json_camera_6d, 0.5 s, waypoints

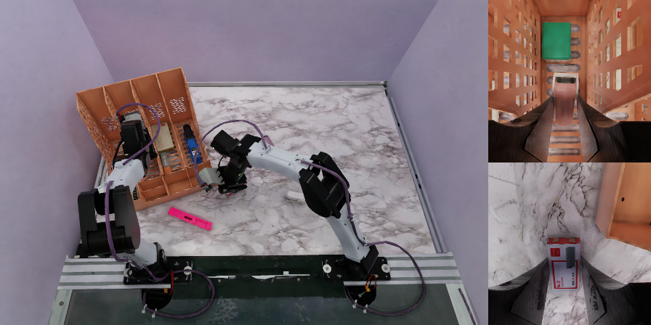R -45 86 1025, -38 59 71, -43 -80 43, 36. L -346 -43 1026, -28 -32 91, 94 -29 18, 26. Camera 961, 2 -48 -88
{"right": {"position": [-0.045, 0.086, 1.025], "rotation": [-0.819, 0.140, -0.557, -0.426, -0.797, 0.428], "gripper": 0.036}, "left": {"position": [-0.346, -0.043, 1.026], "rotation": [-0.210, -0.901, -0.379, 0.938, -0.295, 0.182], "gripper": 0.026}}

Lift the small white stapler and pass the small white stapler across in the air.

{"right": {"position": [-0.028, 0.057, 0.981], "rotation": [-0.822, 0.136, -0.553, -0.424, -0.794, 0.435], "gripper": 0.000}, "left": {"position": [-0.346, -0.043, 1.026], "rotation": [-0.210, -0.901, -0.380, 0.938, -0.295, 0.182], "gripper": 0.000}}
